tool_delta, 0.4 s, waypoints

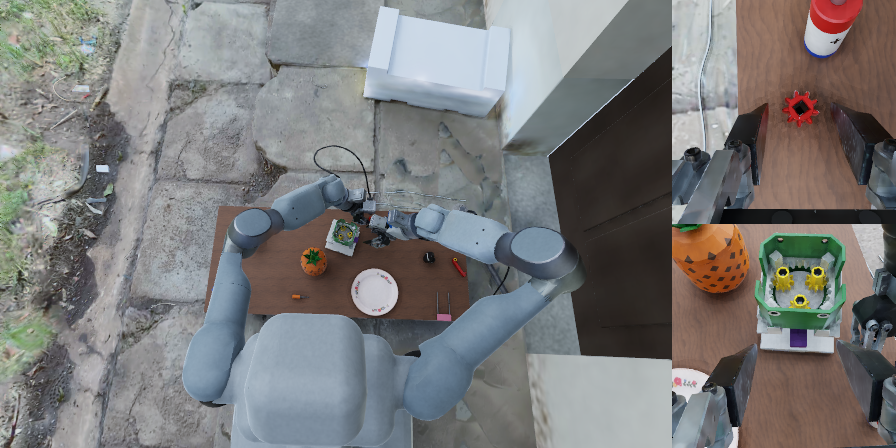R 101 1211 358, -56 82 12, 22 0 98, 54. L 130 1359 468, 51 86 -4, -7 0 -100, 41. Camera 1529, 0 95 31, 100 0 0

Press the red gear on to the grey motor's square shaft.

R500500500500500500501 L500500500500500500469
